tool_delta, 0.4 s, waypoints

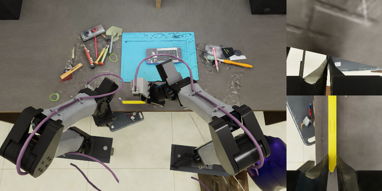R 10 835 213, -70 71 -3, 1 5 100, 11. L -154 897 131, -1 100 -2, 94 1 35, 3. Camera 875, 0 96 27, 100 1 0

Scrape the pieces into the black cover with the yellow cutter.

R532560524497501497490 L509483499499502502497
